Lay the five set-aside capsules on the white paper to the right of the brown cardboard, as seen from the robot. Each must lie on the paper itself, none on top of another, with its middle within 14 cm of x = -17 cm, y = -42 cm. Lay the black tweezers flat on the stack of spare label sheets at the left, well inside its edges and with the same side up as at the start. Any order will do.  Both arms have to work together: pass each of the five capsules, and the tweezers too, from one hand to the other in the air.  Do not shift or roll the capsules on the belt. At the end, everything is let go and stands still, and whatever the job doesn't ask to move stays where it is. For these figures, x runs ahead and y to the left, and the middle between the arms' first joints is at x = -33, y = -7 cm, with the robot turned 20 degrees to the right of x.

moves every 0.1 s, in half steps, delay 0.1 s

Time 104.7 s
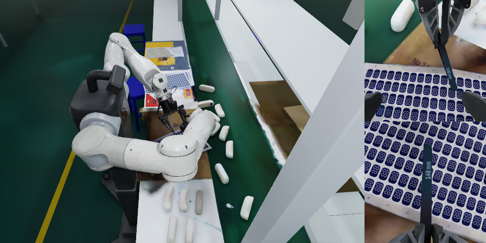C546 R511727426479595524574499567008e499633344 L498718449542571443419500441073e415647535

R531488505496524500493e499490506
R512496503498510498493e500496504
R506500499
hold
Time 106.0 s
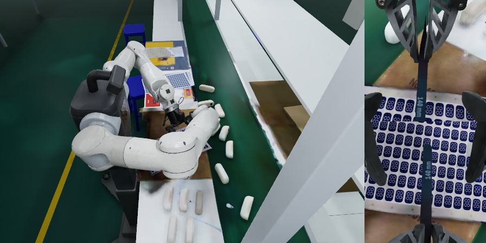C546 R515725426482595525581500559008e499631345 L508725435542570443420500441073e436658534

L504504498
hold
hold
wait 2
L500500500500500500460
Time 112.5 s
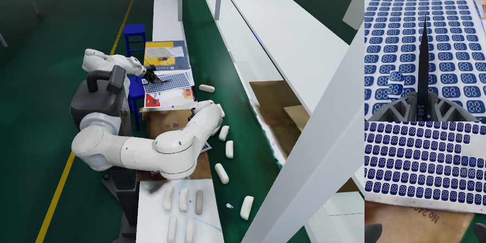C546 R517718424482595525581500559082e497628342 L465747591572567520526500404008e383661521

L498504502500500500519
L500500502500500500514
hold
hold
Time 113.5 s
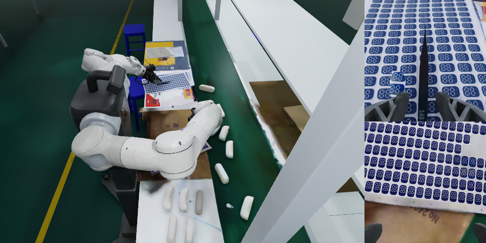C546 R517718424482595525581500559082e497628342 L463744591572567520527500404025e382660520

L496482498
L494484499500500500540
L492478499500500500540
L490472499500500500540
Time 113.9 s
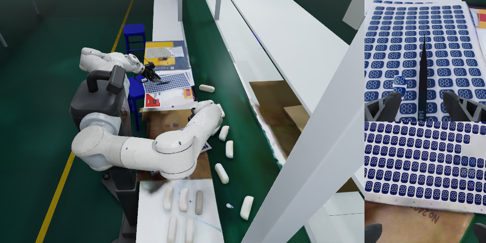C546 R517718424482595525581500559082e497628342 L463741591572567520527500404049e380658519

L492470497500500500524
L492472497500500500512
L492472497
L492472499
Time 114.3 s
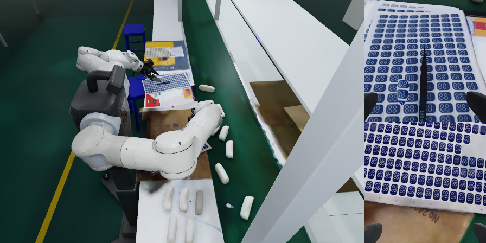C546 R517718424482595525581500559082e497628342 L461735590572567519526499404082e378656517

L494474499
L496486498
L498496500
hold
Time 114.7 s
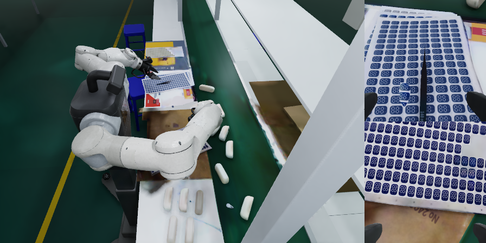C546 R517718424482595525581500559082e497628342 L460731590572567519526500404082e376654516

hold
hold
hold
hold
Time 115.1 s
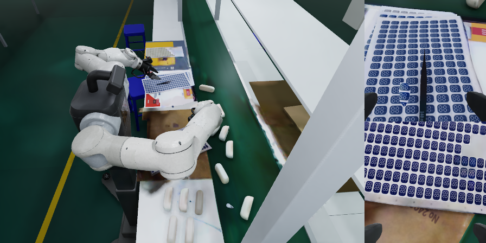C546 R517718424482595525581500559082e497628342 L460731590572567519526500404082e376654516

hold
hold
hold
hold
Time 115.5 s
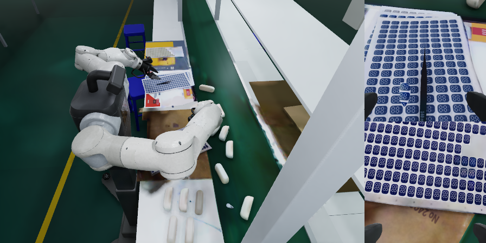C546 R517718424482595525581500559082e497628342 L460731590572567519526500404082e376654516

hold
hold
hold
hold
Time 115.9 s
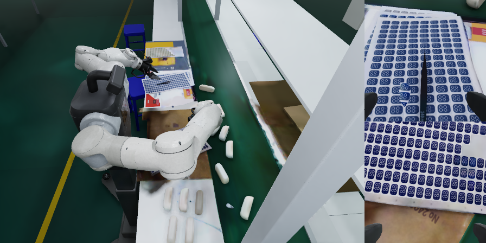C546 R517718424482595525581500559082e497628342 L460731590572567519526500404082e376654516

done
